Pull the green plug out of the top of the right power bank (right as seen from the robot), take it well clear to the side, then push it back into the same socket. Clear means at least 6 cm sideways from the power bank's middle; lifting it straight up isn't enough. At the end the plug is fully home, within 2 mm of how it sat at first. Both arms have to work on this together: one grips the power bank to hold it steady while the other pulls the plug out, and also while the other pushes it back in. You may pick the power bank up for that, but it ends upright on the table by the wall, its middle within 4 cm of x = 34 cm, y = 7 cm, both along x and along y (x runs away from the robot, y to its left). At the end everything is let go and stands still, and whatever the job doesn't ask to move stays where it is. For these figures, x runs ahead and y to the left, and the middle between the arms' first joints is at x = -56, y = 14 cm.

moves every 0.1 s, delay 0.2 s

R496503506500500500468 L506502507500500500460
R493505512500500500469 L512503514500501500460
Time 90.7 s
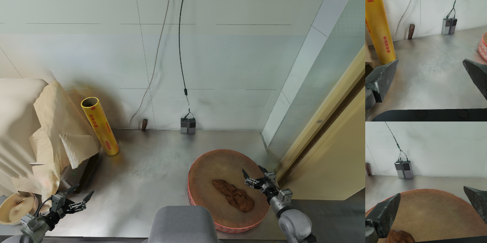C546 R591709368477527593597500524089e630715214 L395710343539528588592497460088e398712198

R485511521500500500477e520475521 L525505524500503500460e484487511
R482514528500501500492e526469531 L531507532500503501460e478483516
R475523533 L541512539498504501472
R472524538498500500500 L545512544498504500483
R471525539 L548512545499504501495
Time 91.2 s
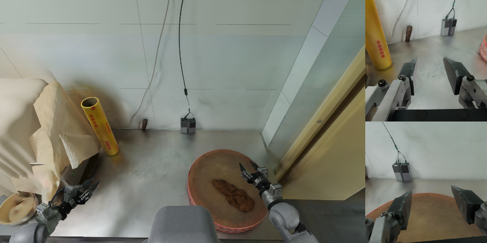C546 R585713380479526594598499522058e637707228 L405713357540529587591498459025e390708206

R471525539498500500500 L547511545500504501500
R473524540 L547510545500505500500e467483555
R471524540498501500500 L546511545499504500500e470481561
R473524541 L544514545498503501500
R471524540498500499500 L544513545499504501500
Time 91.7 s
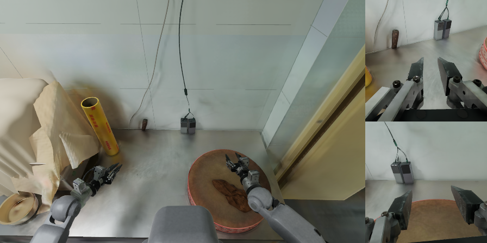C546 R573722398481527595598500519058e646696257 L426717380545529585589498454020e374703228

R474524541 L542513546499504501500
R473523541499501499500 L541513546498503501500
R475524542 L541513547499503501500
R474524541499501500500 L541512547499503500500
R476523542499502500500 L539514547498503500500
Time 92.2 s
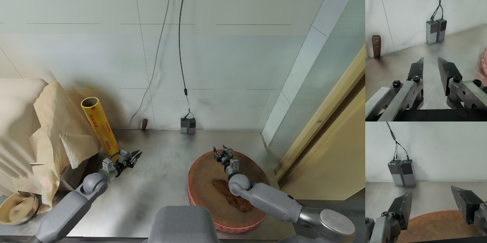C546 R560732419484528595599500517058e640688292 L449723404549532581586499448020e366695264

R474521542500502499500 L539513548499502501500
R474520542 L538513549499502501500
R475521541499502500500 L539512549499503501500
R476521542 L538512550
R475520542500502500500 L538511550500502501500
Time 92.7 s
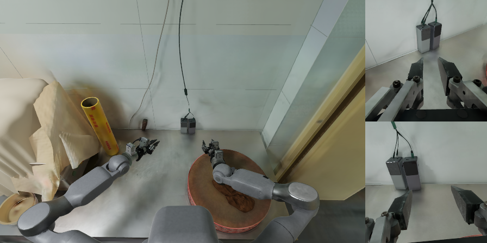C546 R545744441487529595599500514058e624690320 L473729430554534577582499443020e376691303

R476521542 L539511550500503501500
R475521542500502500500 L536510552500502501500
R478519539 L533510547
R479517535500502500500 L529509544499500500500
R485514529 L524507536499501500500
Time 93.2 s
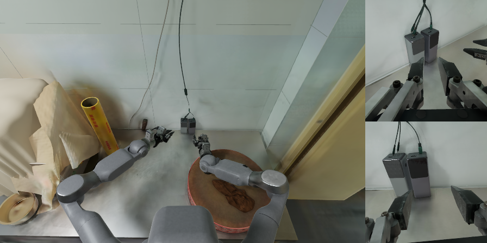C546 R532753462489529595599500512058e606696335 L495735454557535574579500439020e394691328

R487512524 L518506530
R492509517e478501510 L510505522
R494507512e482497508 L508504515500500500500
R498501507 L503501509
R501498503 L500500504
